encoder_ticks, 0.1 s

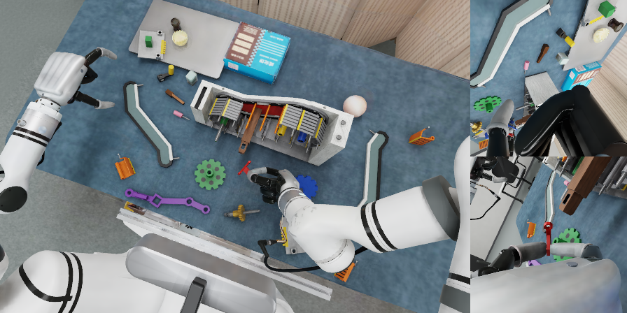R joints 88 -84 4 -122 27 53 38, 268 2 103, 12 95 -30, 49 -32 -81, 2, tips 4 103 111, -7 111 141, -14 81 85, -30 80 74, -46 82 66. L joints -8 -69 -3 -99 79 84 8, 346 371 188, 45 -56 -69, 88 16 45, 95, tips 12 70 143, 24 157 146, 22 86 74, 40 82 70, 57 84 62. Camera 138 -5 751, 24 8 -97, 33 -94 1
3052,1091,2095,657,2356,2656,2481,2,4,103,111,-7,111,141,-14,81,85,-30,80,74,-46,82,66,1956,1264,2011,927,2945,3000,2139,95,12,70,143,24,157,146,22,86,74,40,82,70,57,84,62

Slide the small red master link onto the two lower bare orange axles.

3061,1074,2137,666,2431,2694,2540,0,4,103,111,-7,111,141,-14,81,85,-30,80,74,-46,82,67,1956,1264,2011,927,2945,3000,2139,95,12,70,143,24,157,146,22,86,74,40,82,70,57,84,62
